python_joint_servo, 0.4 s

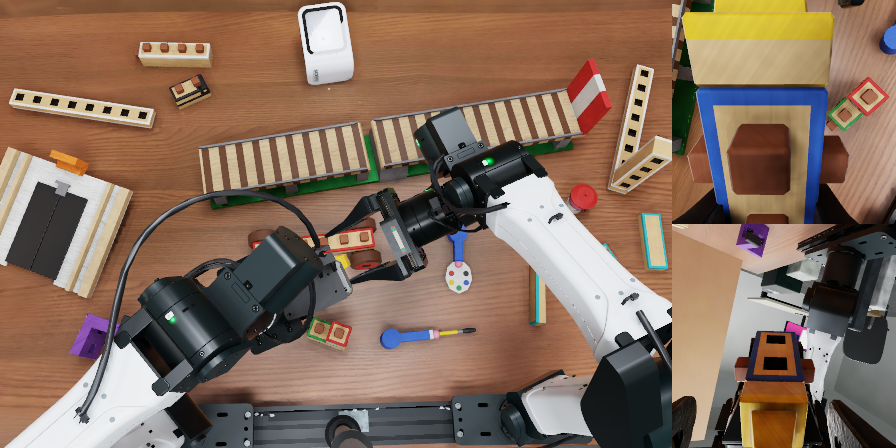R joints 24 89 67 -62 -70 84, 199 12 243, -31 88 -35, -89 -40 -23, 59. L joints -48 60 62 -69 -7 20, 165 86 225, 34 -24 -91, -89 -40 -23, 31. Camera 22 33 910, 31 -2 -95, -3 -100 1
right.servo_j([0.418, 1.548, 1.171, -1.076, -1.214, 1.459])
right.gripper.move(0.059)
left.servo_j([-0.841, 1.047, 1.080, -1.199, -0.114, 0.349])
left.gripper.move(0.031)

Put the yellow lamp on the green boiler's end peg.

right.servo_j([0.463, 1.504, 1.122, -0.942, -1.201, 1.612])
right.gripper.move(0.057)
left.gripper.move(0.000)
